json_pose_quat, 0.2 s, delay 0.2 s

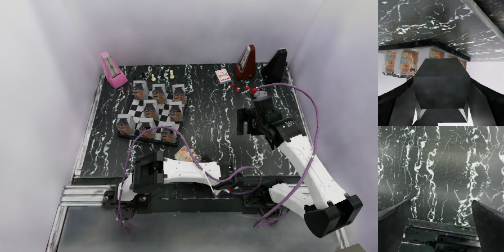R 244 -219 208, 63 12 -77, 9 -99 -8, 88. L 124 6 106, 45 33 -83, -70 70 -10, 62. Camera -157 -3 956, 48 3 -88, 0 -100 -3
{"right": {"position": [0.244, -0.219, 0.208], "rotation": [0.053, -0.940, -0.030, -0.334], "gripper": 0.088}, "left": {"position": [0.124, 0.006, 0.106], "rotation": [0.287, -0.379, 0.877, 0.064], "gripper": 0.062}}

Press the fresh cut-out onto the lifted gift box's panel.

{"right": {"position": [0.265, -0.281, 0.203], "rotation": [0.013, -0.928, -0.015, -0.372], "gripper": 0.089}, "left": {"position": [0.136, 0.010, 0.145], "rotation": [0.193, -0.506, 0.841, 0.022], "gripper": 0.058}}
